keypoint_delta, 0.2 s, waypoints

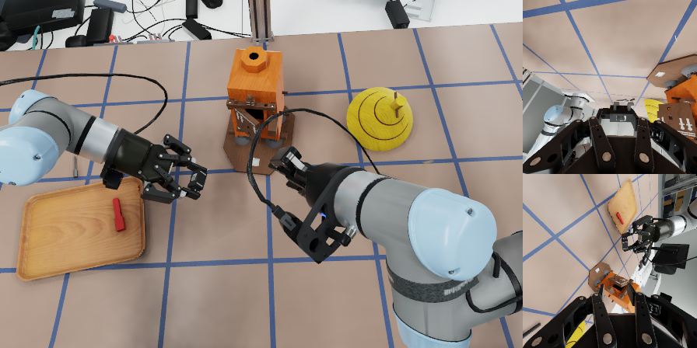R 11 523 244, -49 69 53, -59 -71 38, 48. L -159 611 268, 81 55 -20, 13 16 98, 57. Camera 798, -5 91 42, 100 5 0

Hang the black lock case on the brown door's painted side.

R508502490487493502498496500 L521493502496492453505503532
